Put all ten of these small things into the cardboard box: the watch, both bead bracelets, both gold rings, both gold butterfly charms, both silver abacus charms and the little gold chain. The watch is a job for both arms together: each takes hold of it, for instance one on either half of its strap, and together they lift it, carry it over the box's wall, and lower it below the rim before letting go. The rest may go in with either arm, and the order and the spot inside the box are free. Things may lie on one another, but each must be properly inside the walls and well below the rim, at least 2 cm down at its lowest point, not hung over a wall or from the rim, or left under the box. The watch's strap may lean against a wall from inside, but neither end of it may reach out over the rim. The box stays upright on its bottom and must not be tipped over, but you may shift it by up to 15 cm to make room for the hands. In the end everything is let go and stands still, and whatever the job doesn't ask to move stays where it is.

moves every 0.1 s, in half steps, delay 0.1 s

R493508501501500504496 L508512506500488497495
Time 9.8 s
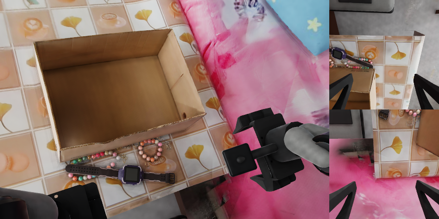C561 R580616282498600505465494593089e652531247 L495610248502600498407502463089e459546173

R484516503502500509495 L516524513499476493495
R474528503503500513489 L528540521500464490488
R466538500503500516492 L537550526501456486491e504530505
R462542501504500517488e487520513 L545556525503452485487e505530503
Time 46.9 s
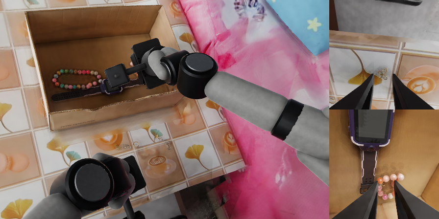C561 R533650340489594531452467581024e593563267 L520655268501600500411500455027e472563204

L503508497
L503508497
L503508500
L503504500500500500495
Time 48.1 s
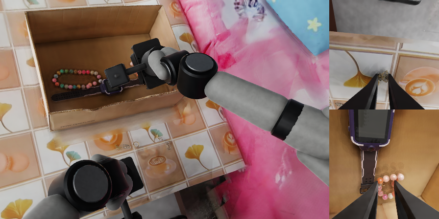C561 R533650340489594531452467581024e593563267 L518656268500600500411500455014e472564204

L506502498499500498495
L506502498499500498495
L506502498499500498495
L506502498500500500495
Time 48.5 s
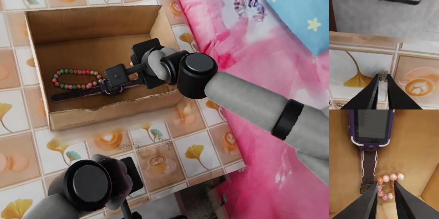C561 R533650340489594531452467581024e593563267 L518656268500600500411500455012e472564204

L506502498500500500509
L506502498
L505502496
L505502496
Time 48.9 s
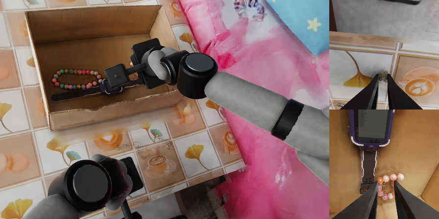C561 R533650340489594531452467581024e594563267 L518656268500600500411500455012e472564204

L503502497
L503502497
L503502497
L503502497
R500480500 L503484497
R498460501 L502464499
R500418500 L488426507500484500500
R505392496 L464398519501466502500
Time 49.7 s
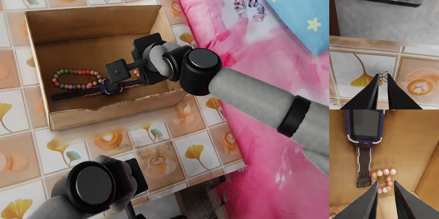C561 R532644341488594532452466581024e596560267 L520652266501600499411501454012e471562203

R513380484 L435396525501458502500
R523386471 L416404528501454504500
R548418442 L405420527499454506500
R572442427 L408426530500456503500
